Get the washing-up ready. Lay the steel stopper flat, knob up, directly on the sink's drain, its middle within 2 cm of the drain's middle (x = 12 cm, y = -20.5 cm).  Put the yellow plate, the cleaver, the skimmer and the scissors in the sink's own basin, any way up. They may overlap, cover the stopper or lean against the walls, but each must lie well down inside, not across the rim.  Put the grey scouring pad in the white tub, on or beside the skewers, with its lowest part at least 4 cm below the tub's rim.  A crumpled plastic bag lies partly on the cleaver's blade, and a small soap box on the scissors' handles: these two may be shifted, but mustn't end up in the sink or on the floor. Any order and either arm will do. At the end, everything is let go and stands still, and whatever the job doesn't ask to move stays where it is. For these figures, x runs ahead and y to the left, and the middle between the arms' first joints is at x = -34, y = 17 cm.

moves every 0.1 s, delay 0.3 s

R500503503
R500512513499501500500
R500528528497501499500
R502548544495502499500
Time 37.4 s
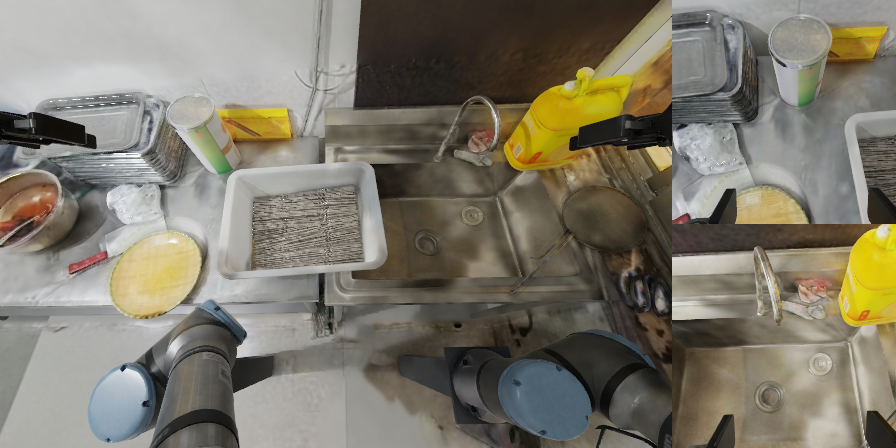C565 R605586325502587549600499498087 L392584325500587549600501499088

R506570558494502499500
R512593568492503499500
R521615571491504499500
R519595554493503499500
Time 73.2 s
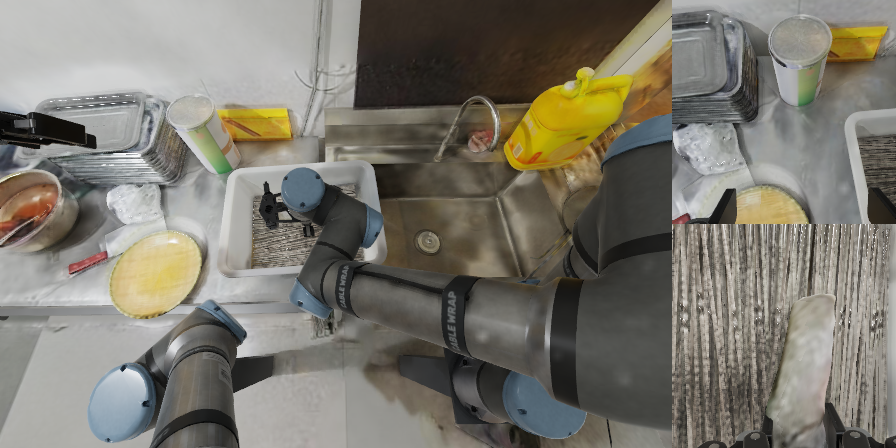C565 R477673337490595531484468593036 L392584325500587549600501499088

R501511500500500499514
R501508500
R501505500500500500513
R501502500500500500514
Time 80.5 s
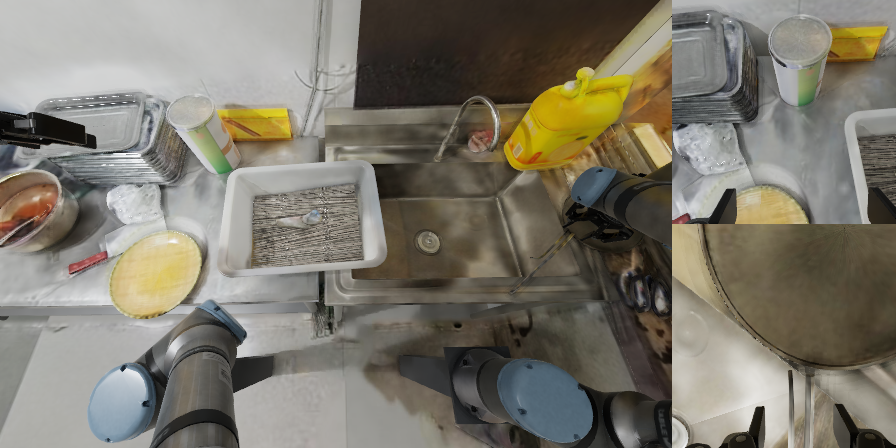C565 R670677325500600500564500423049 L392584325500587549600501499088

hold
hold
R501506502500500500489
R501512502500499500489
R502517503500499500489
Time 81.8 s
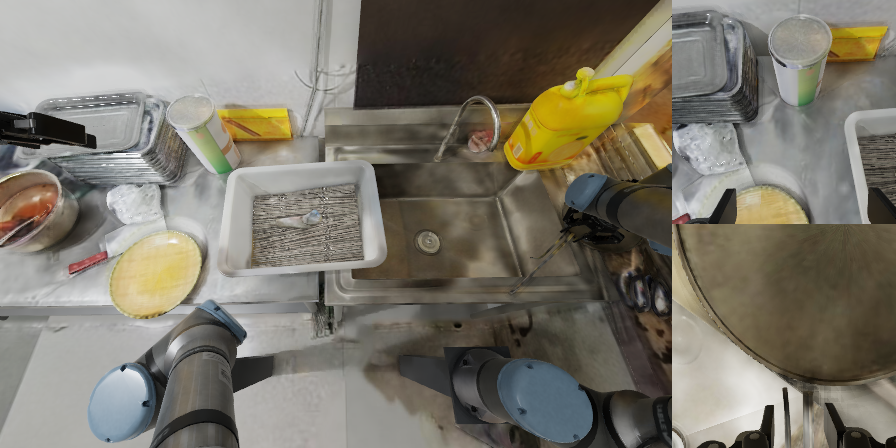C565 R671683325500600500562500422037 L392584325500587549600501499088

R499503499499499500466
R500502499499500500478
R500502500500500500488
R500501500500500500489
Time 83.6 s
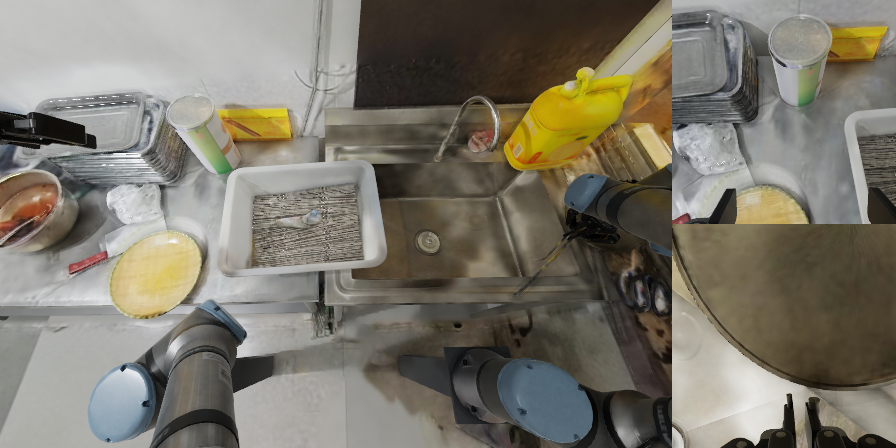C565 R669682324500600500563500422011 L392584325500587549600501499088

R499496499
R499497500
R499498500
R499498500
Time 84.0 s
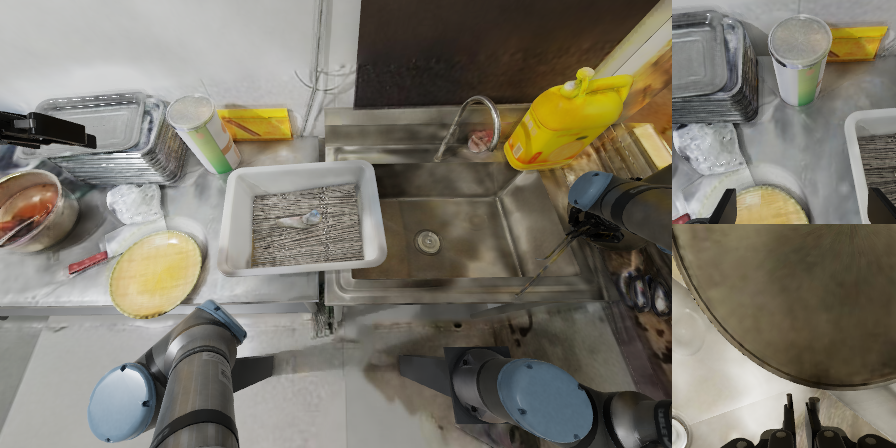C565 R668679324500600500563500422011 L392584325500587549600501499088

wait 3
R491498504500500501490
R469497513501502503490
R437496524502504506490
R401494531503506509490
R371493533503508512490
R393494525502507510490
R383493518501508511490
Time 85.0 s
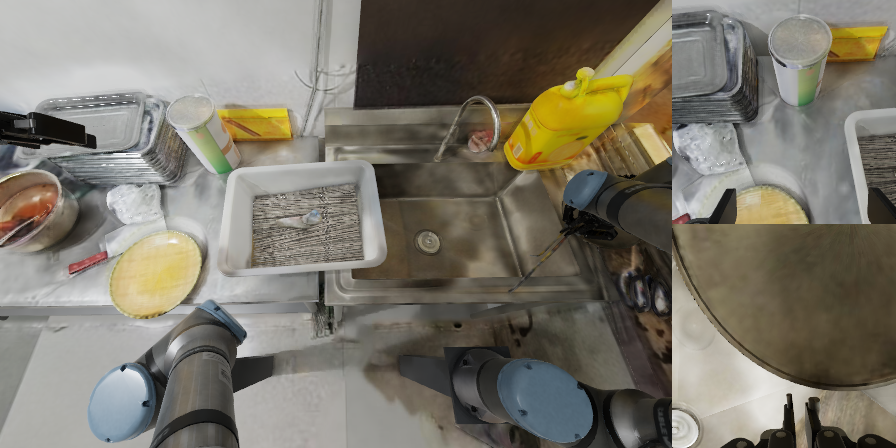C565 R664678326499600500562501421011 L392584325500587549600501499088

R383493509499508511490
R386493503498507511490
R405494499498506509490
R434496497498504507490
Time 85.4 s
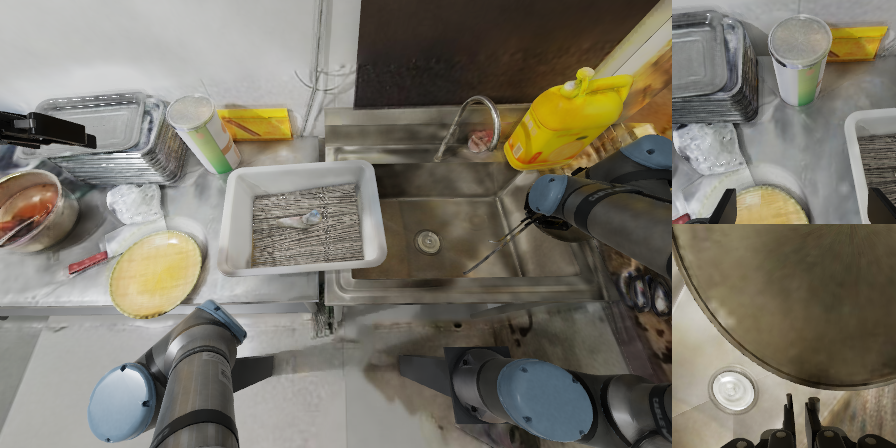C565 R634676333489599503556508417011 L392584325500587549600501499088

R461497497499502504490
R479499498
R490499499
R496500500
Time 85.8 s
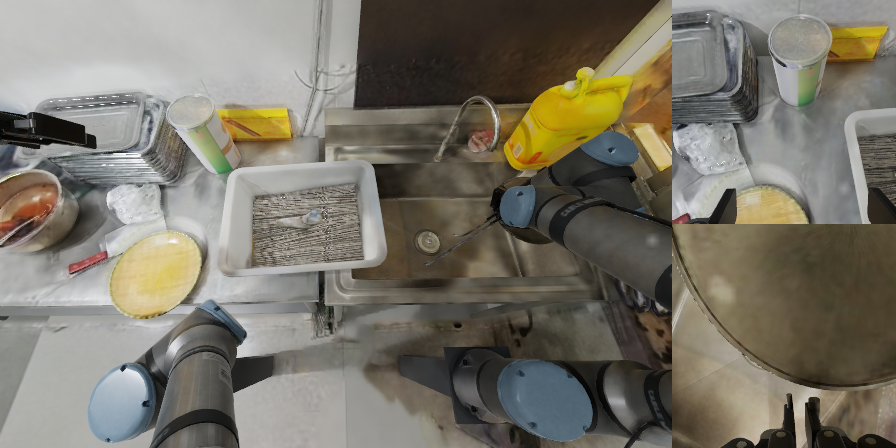C565 R610675334482598502551511415011 L392584325500587549600501499088

hold
hold
hold
R500504504
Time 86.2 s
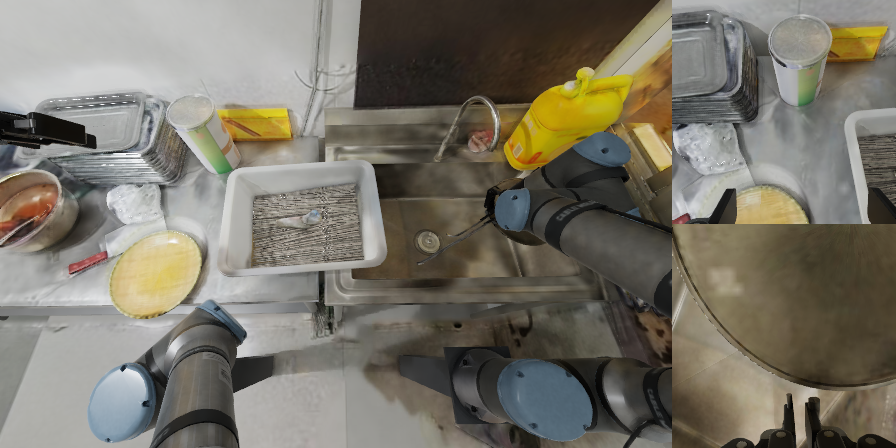C565 R607675333480598502550512414011 L392584325500587549600501499088

R501517511500499498490
R502537521500497497490
R503561531500495494490
R504584539500493492490
R505605540500492490490
R505621537500491489490
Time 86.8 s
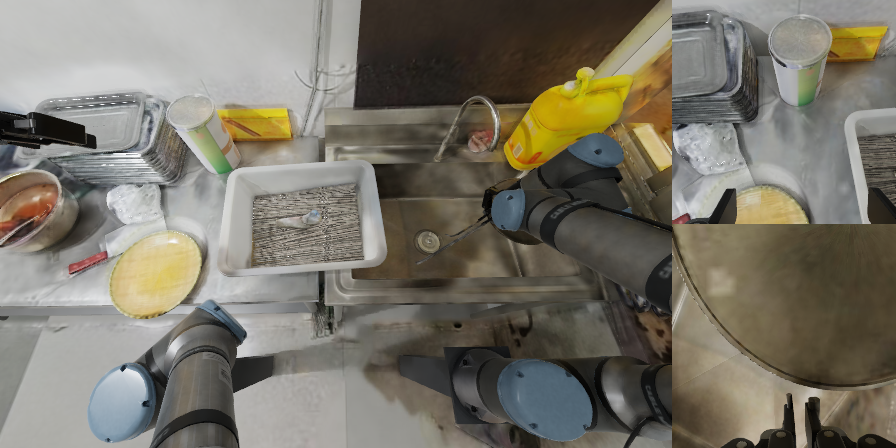C565 R607678336481598502551511415011 L392584325500587549600501499088

R504597526500493492490
R504601519500492492490
R505601511500492492490
R505602505500492492490
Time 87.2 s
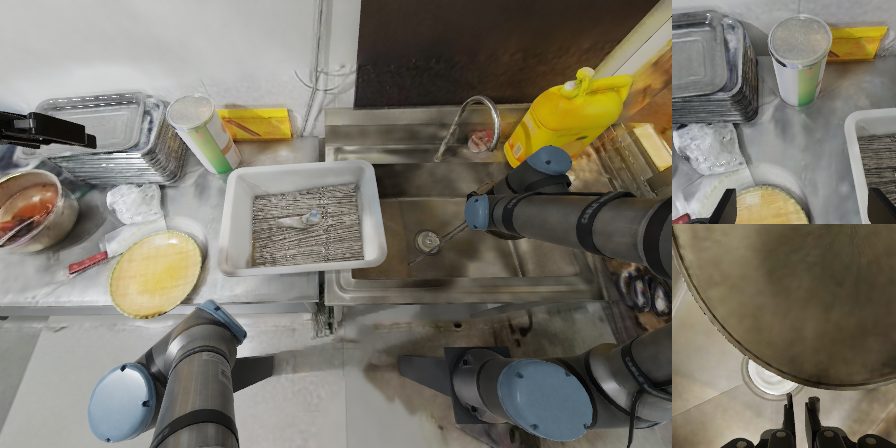C565 R608701345489599501556507418011 L392584325500587549600501499088

R505594500500493492490
R504575497500494494490
R503550497500496495490
R502530498500497497490
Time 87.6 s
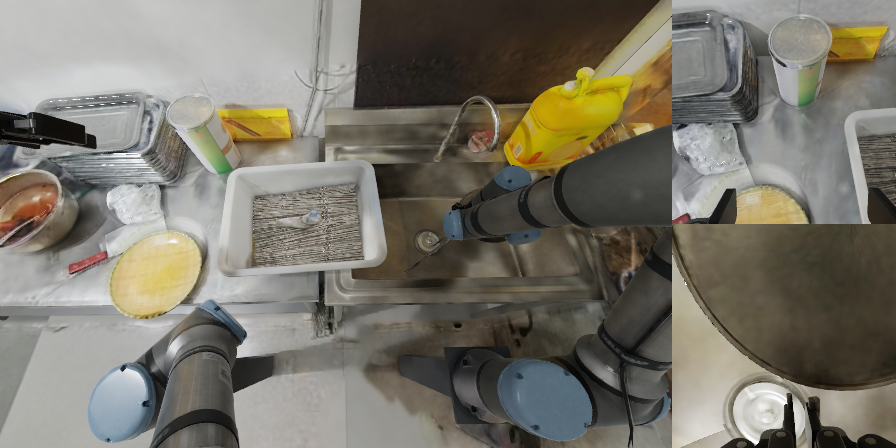C565 R609722348494600500561504421011 L392584325500587549600501499088

R501516499
R501508500
R501504500
R501502500
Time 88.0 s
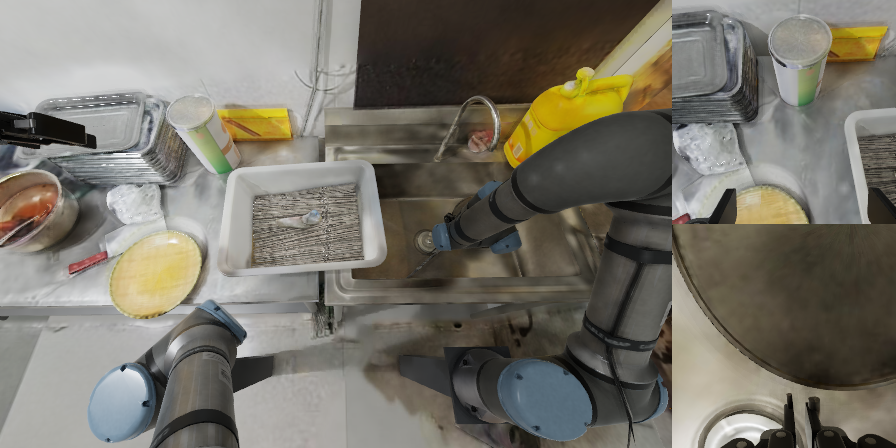C565 R610739348499600500564500423011 L392584325500587549600501499088

hold
hold
hold
hold
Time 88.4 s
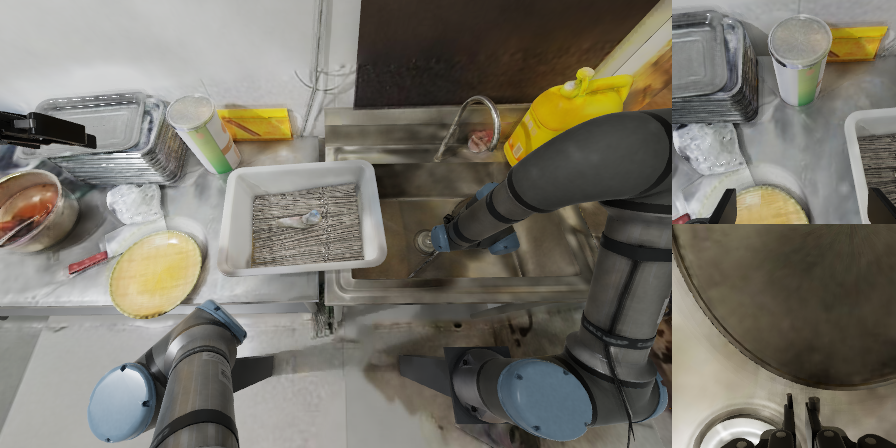C565 R610741348500600500565500424011 L392584325500587549600501499088

R500505500
R500509500
R500513500
R500512500
R500511500
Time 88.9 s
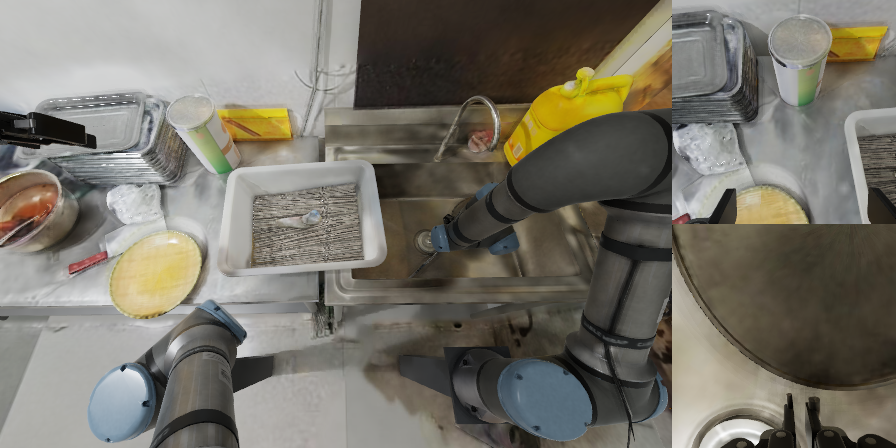C565 R610741348500600500565500424011 L392584325500587549600501499088

R500510500
R499508500500500500514
R499506500500500500508
R499503500500500500525
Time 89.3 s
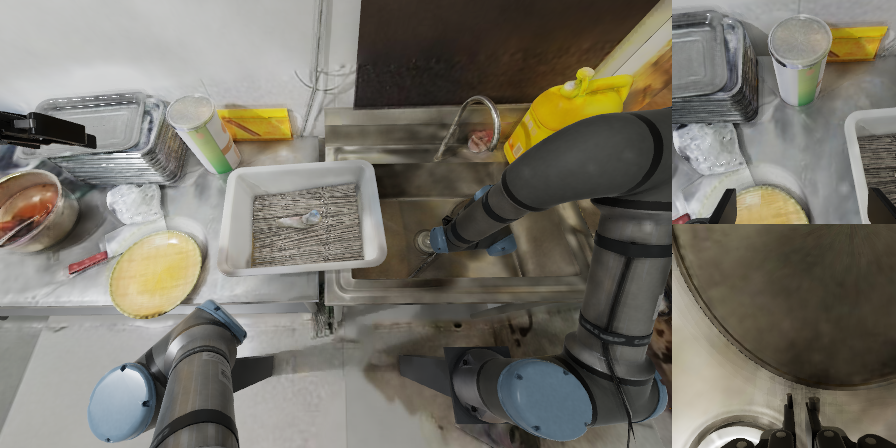C565 R610744348500600500565500424011 L392584325500587549600501499088

R499501500500500500524
R499494500500500500530
R500488500500500500525
R500487500500500500515
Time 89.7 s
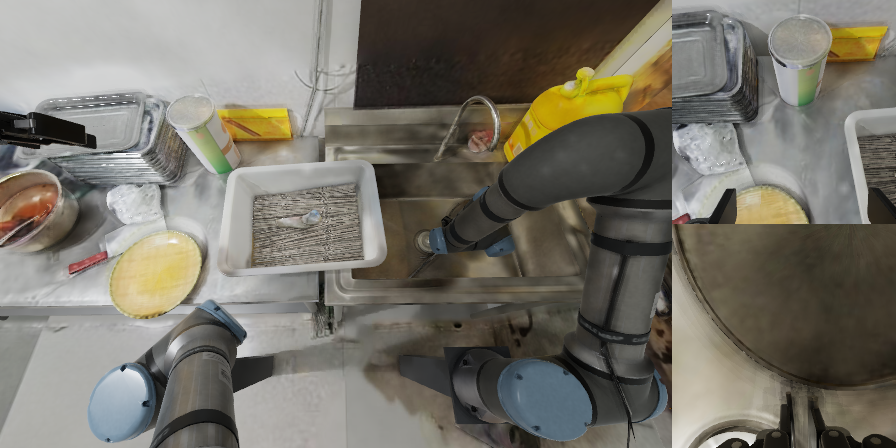C565 R610746348500600500565500424016 L392584325500587549600501499088

R500482500500500500520
R500480500500500500512
R500482499500500500510
R499486499500501500510
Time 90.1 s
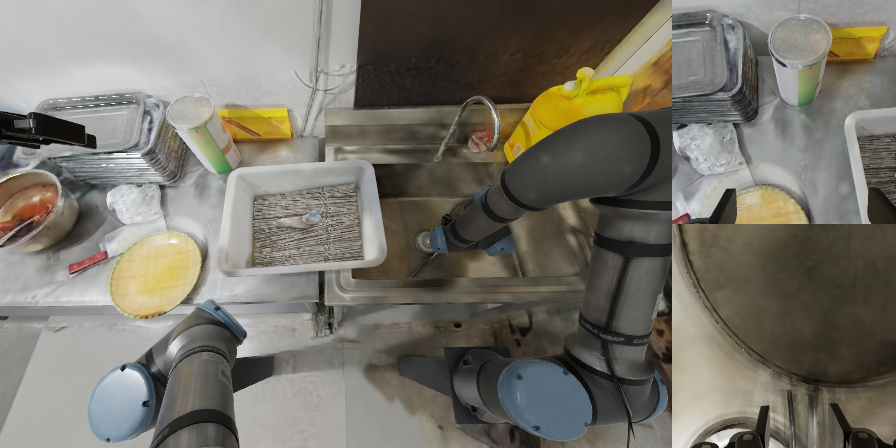C565 R610744348500600500565500424044 L392584325500587549600501499088

R499491499
R499495499
R499497499
R500498499
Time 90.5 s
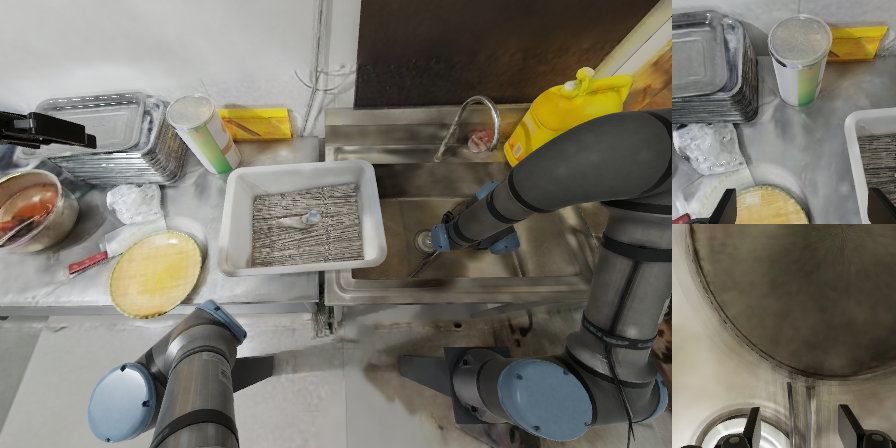C565 R610740348500600500565500424055 L392584325500587549600501499088

hold
hold
hold
hold
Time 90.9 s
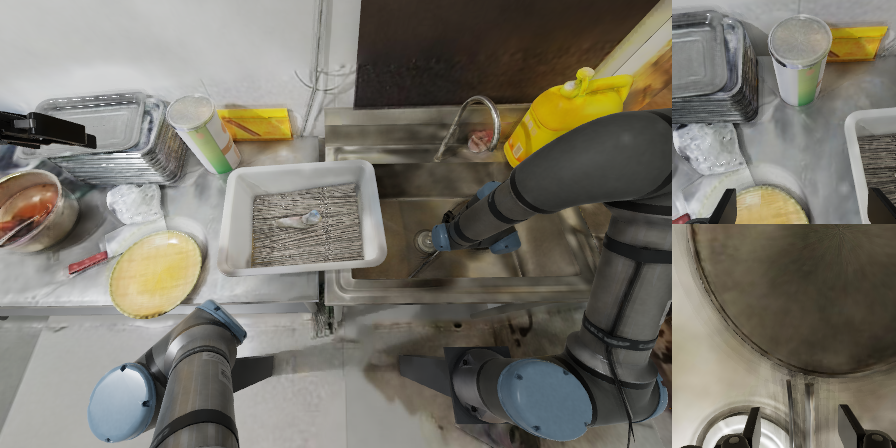C565 R610739348500600500565500424055 L392584325500587549600501499088

R504496501500499500500
R514485501500497500500
R530469500500493500500
R549449498500489500500
R567430492500485500500
R582414482501482500500
R591402470501480500500
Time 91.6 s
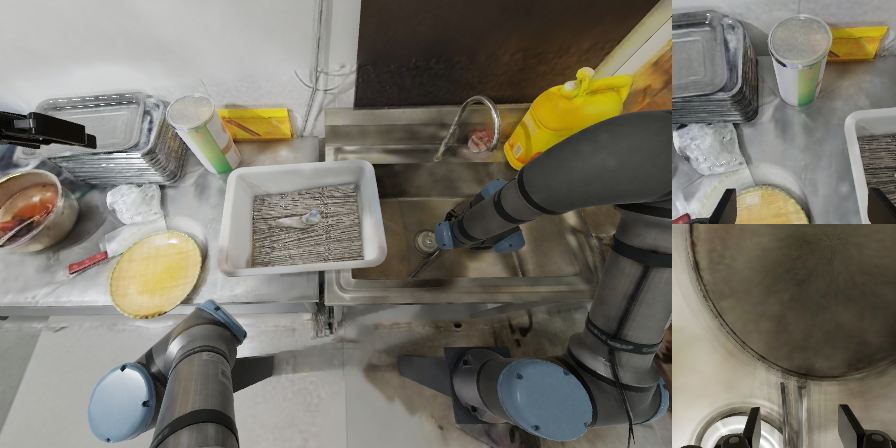C565 R613736348500600500566500425055 L392584325500587549600501499088

R572422472501484500500
R573419462501484500500
R571419452501483500500
R571416443501482499500
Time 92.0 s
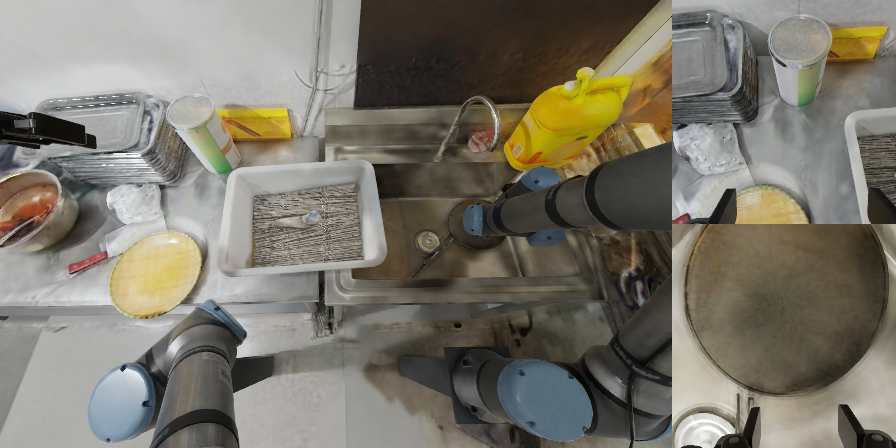C565 R628720346500600500574500433055 L392584325500587549600501499088

R565419438500483499500
R554430441500485499500
R540447452500488499500
R525465467500492500500
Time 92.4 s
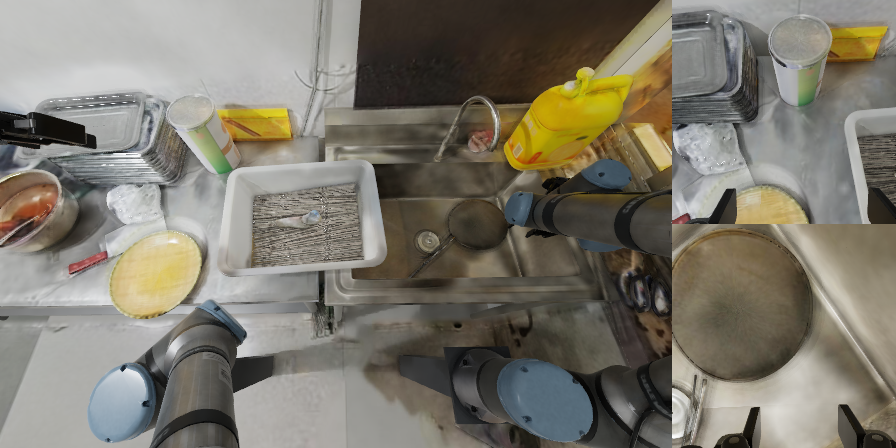C565 R648697334500600502584501445055 L392584325500587549600501499088

R514480480500495500500
R507490489
R503496495
R502498498
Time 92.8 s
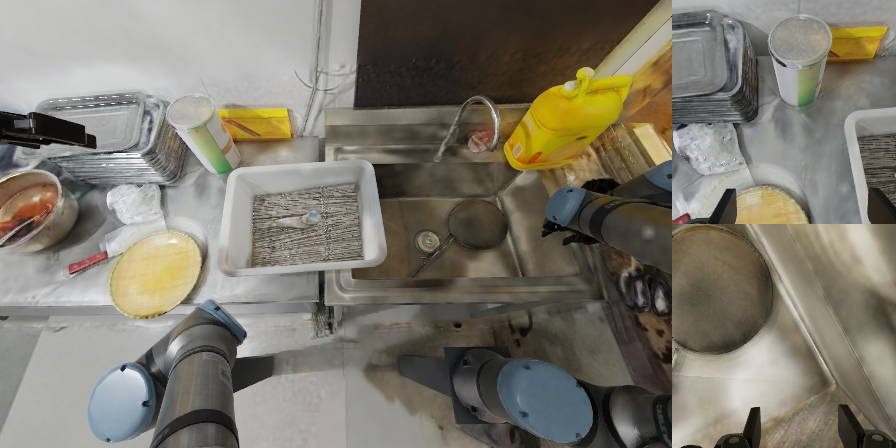C565 R659683323501600502589500453055 L392584325500587549600501499088

hold
hold
hold
hold
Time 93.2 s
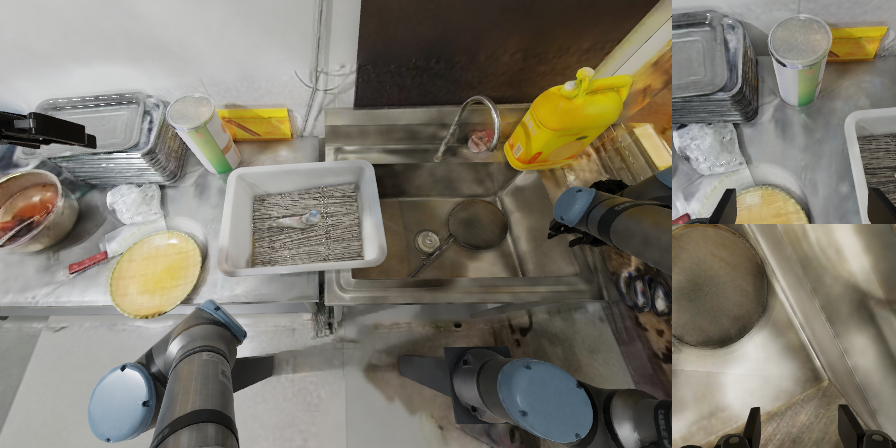C565 R660681320501600502589500455055 L392584325500587549600501499088

R505500499
R520499495501498500500
R542498487502497500500
R566497477503495500500
R587496464504494499500
R601496452505493499500
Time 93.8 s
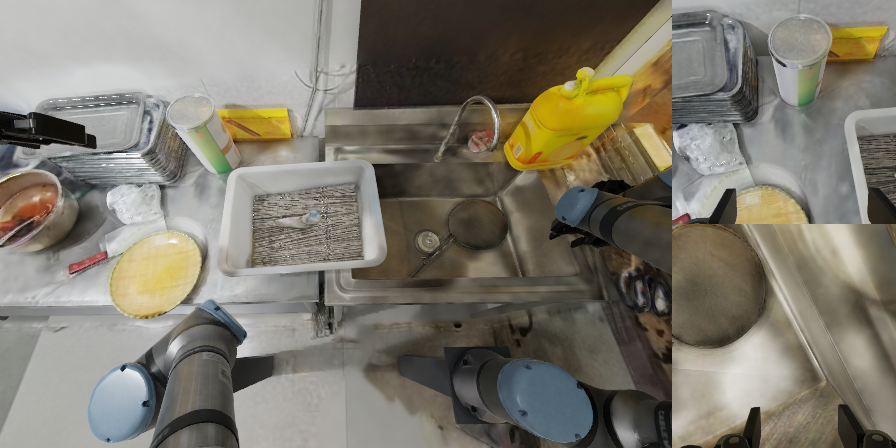C565 R662681320501600502590500456055 L392584325500587549600501499088

R607496441505492498500
R604497435505493497500
R592497436504493497500
R570498447503495497500
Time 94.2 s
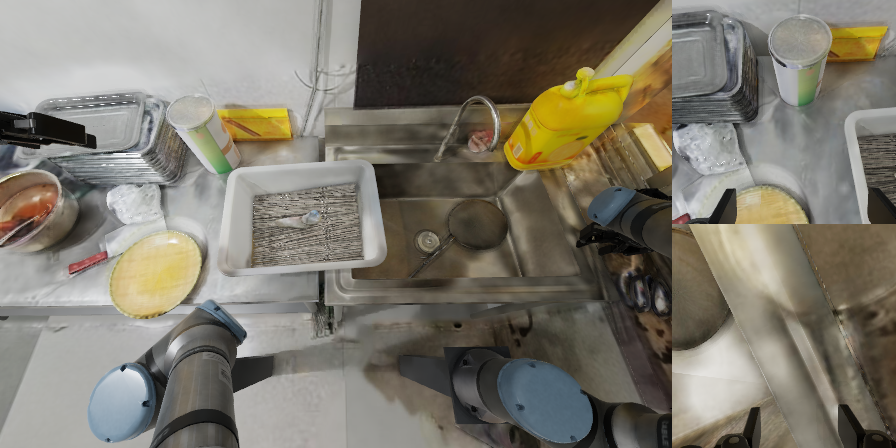C565 R681680312501600505592501460055 L392584325500587549600501499088

R546499463502497498500
R527500478
R514501489
R507501495
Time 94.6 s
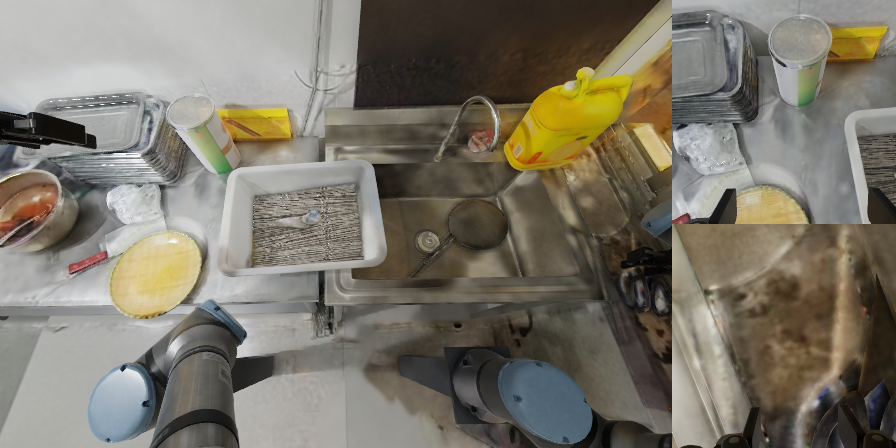C565 R703679298503600509594500466055 L392584325500587549600501499088

R503501498
R502501500
hold
hold
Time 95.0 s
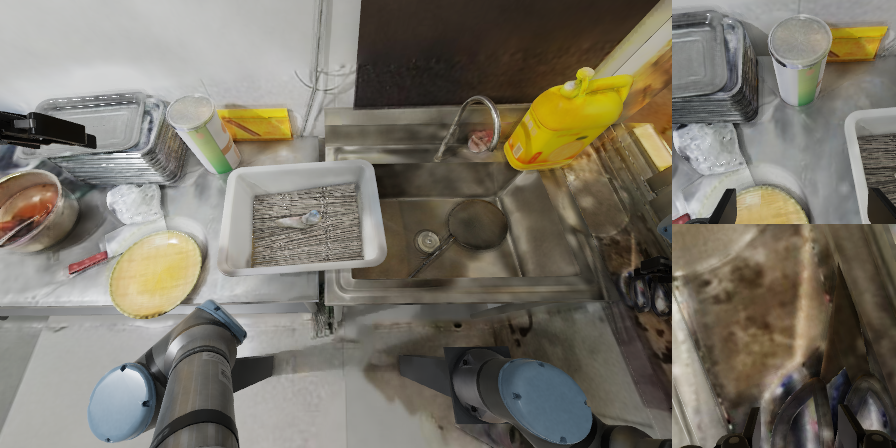C565 R708679294503600509594500466055 L392584325500587549600501499088

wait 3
R500506501
R501512502
R501517503500501500500
R501519502
R500519501
R499519500
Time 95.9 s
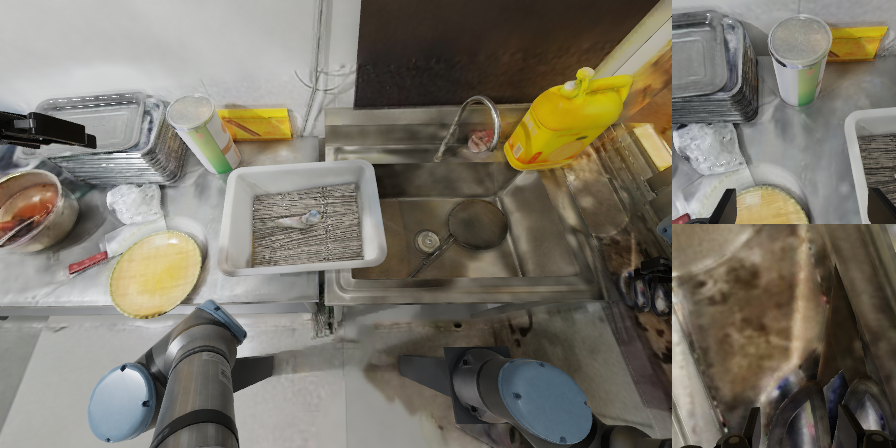C565 R709680294504599510594500466055 L392584325500587549600501499088

R499518499
R497514495
R495511491
R494507487
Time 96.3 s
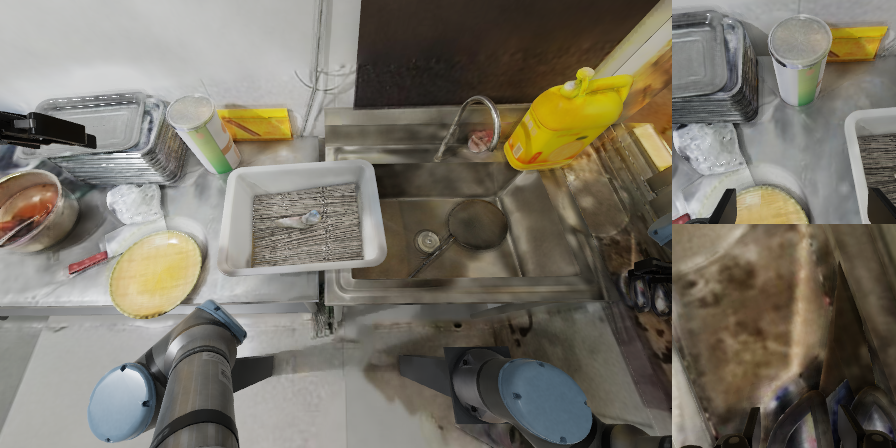C565 R709684294504599510594500466055 L392584325500587549600501499088

R493506484
R495504486500500500491
R498502489500500500491
R499502492500500500460
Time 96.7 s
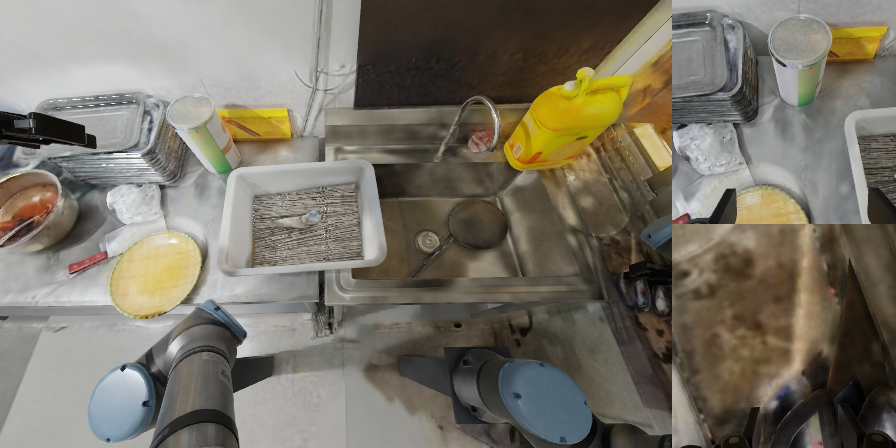C565 R708687293504599510594500466055 L392584325500587549600501499088

R499502494500500500460
R498500495499500501460
R500500500500500500460
R500500500500500500460
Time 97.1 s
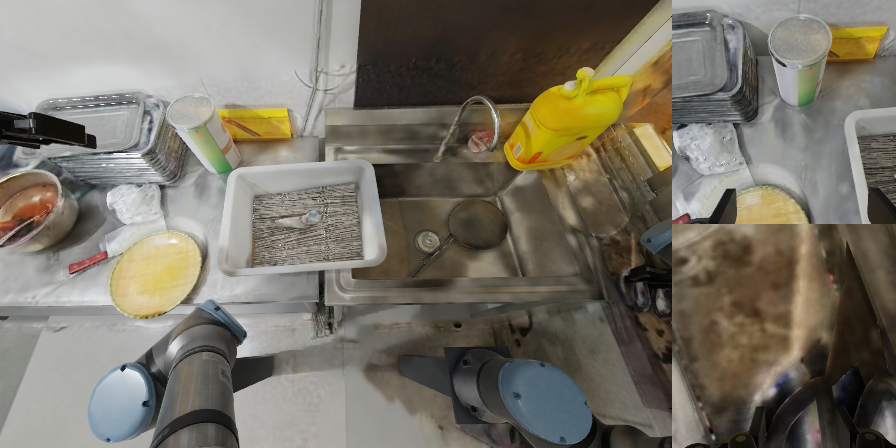C565 R708687291504599510594500466049 L392584325500587549600501499088

R500500500500500500460
R500500500500500500460
R500498500
R500496500
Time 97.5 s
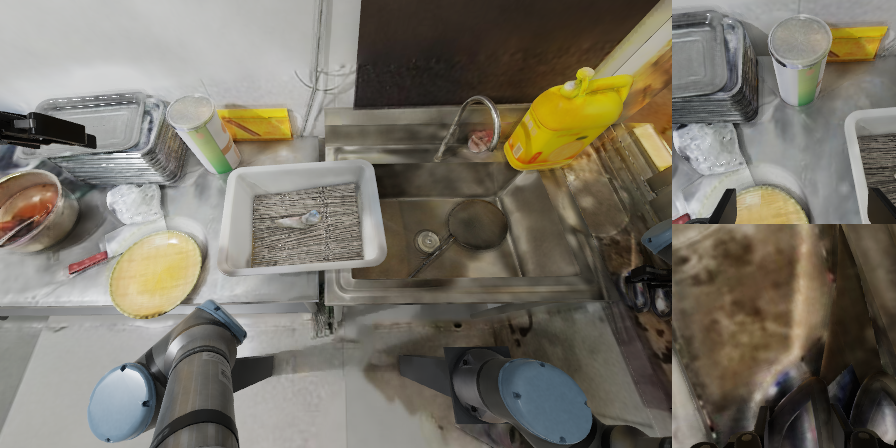C565 R708687291504599510594500466044 L392584325500587549600501499088

R496496502
R491496503
R490496504
R487497504
R487498504
R487498504
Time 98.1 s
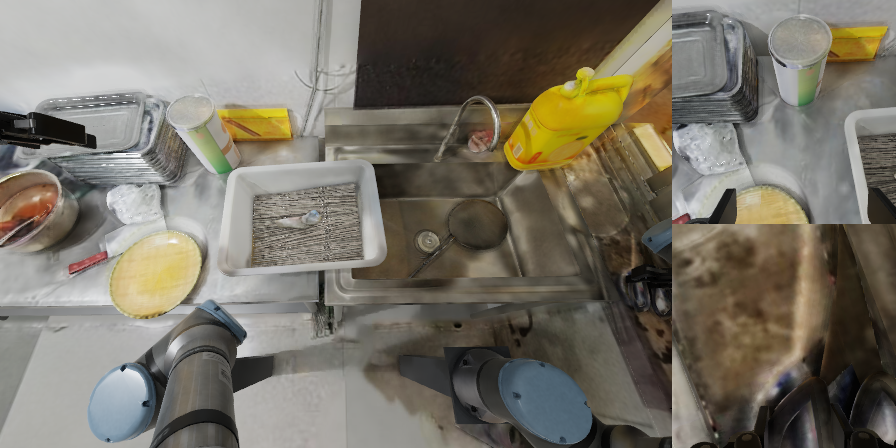C565 R707686291504599510594500466044 L392584325500587549600501499088

R489498503
R489493503
R489488503
R489483503
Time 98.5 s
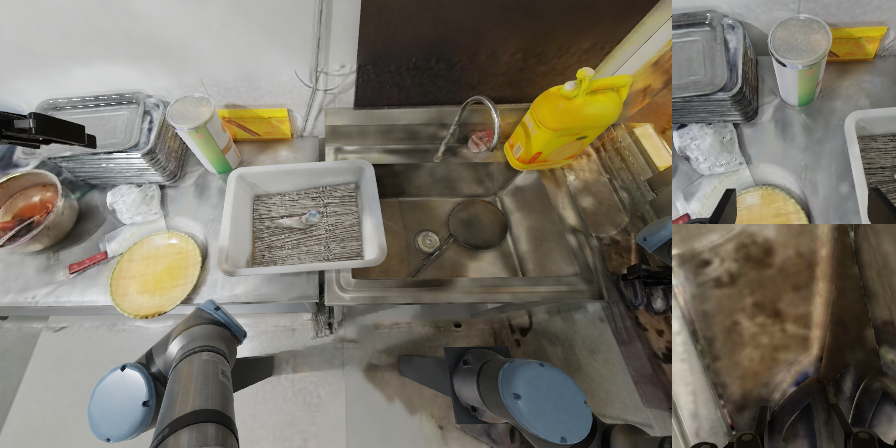C565 R705686292504599510594500466044 L392584325500587549600501499088

R488480502
R490483502
R493487501
R495492500
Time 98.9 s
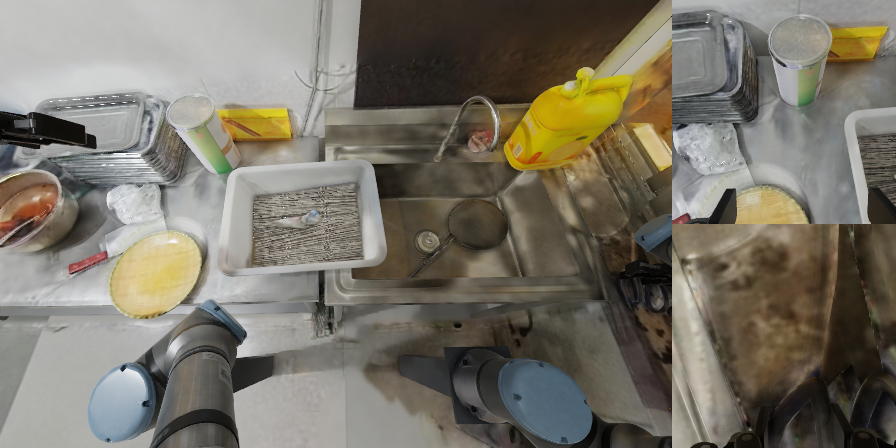C565 R702684294504599510594500466044 L392584325500587549600501499088

R497496499
R498498499
R499499499
hold
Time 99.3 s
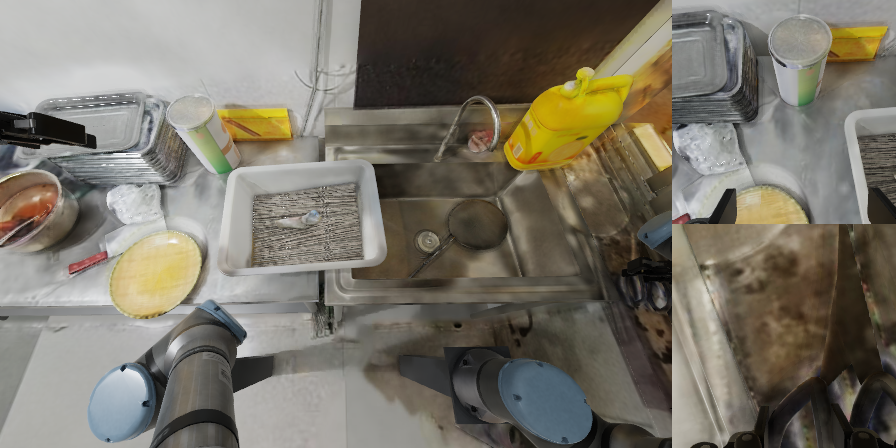C565 R700680294504599510594500466044 L392584325500587549600501499088

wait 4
R493499507500498500490
R476498526502492498490
R450496552505484496490
R419493577510474493490
R389490593514466492490
R405492575512471493490
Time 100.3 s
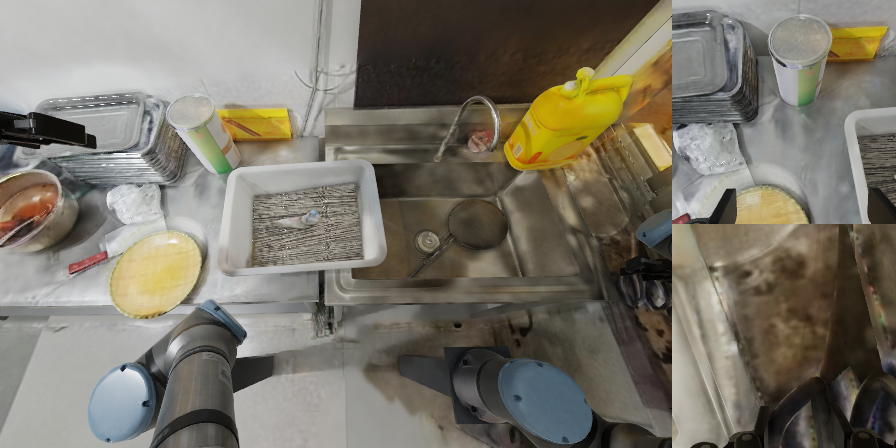C565 R698680296504599511595500468044 L392584325500587549600501499088

R387490573514468493490
R377489564515466494490
R400491548512472496490
R394491541512471497490
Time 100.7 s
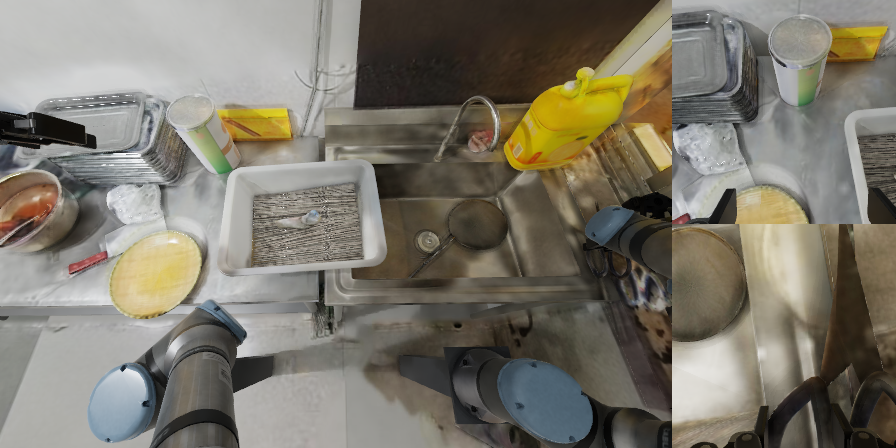C565 R677678316506598521599496490044 L392584325500587549600501499088

R402491531512474498490
R417493522510478498490
R441495514507484499490
R464497507504490499490
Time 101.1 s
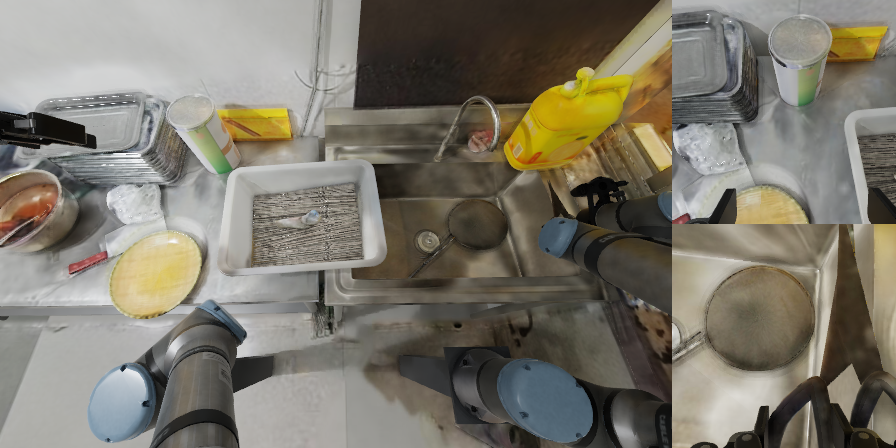C565 R651675329504595532599491514044 L392584325500587549600501499088

R481498504502494500490
R491499502501497500490
R495499501
R498500501
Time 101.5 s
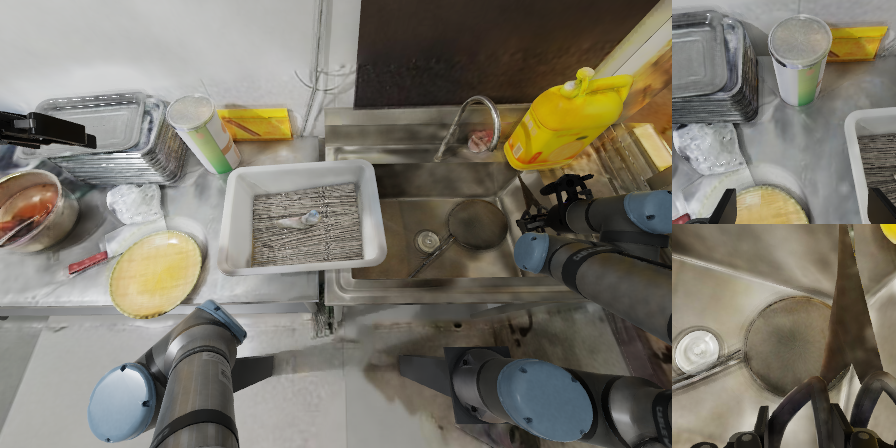C565 R635674333499592539595489528044 L392584325500587549600501499088

hold
hold
hold
R497503504500497499490
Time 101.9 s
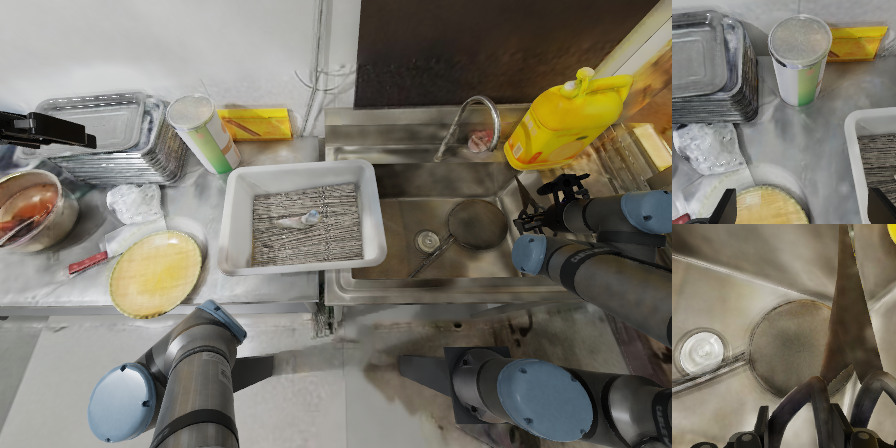C565 R633674334499592539595489529044 L392584325500587549600501499088

R490511514498491498490
R479524530496481496490
R465541547494470494490
R449560561492460493490
R434580570490451492490
R444568555492460494490
R435582554491455493490
